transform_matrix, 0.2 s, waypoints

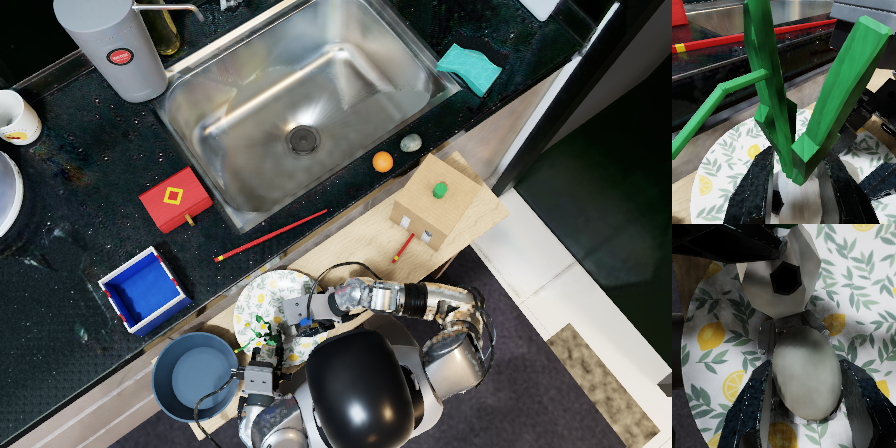R 178 68 -82, 2 75 -66, 100 -2 0, 41. L 163 119 -16, 90 -43 -13, -43 -90 -1, 25. Camera 4 45 1070, 29 -10 -95, -33 -95 0
right matrix: 0.010 1.000 0.018 0.178 0.659 -0.020 0.752 0.068 0.752 0.004 -0.659 -0.082; gripper: 0.041
left matrix: 0.111 -0.430 0.896 0.163 -0.067 -0.903 -0.425 0.119 0.992 -0.013 -0.129 -0.016; gripper: 0.025

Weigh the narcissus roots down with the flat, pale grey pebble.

right matrix: 0.015 1.000 0.013 0.178 0.663 -0.020 0.749 0.067 0.749 -0.003 -0.663 -0.084; gripper: 0.000
left matrix: 0.107 -0.430 0.897 0.163 -0.067 -0.903 -0.425 0.120 0.992 -0.015 -0.125 -0.015; gripper: 0.000
